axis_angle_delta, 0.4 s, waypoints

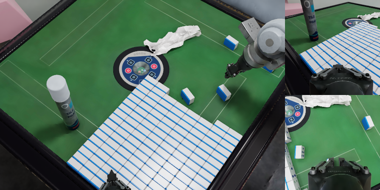R 381 -546 80, 31 -9 -95, -27 -96 0, 14. L 417 -74 41, 66 -46 -59, -57 -82 0, 0. Camera 137 76 987, 36 -36 -86, -70 -72 0

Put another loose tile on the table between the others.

right position: -2.1 1.6 -1.3; rotation: -0.30 -0.83 0.47 3.3; gripper: 2.7
left position: 0.0 0.0 0.0
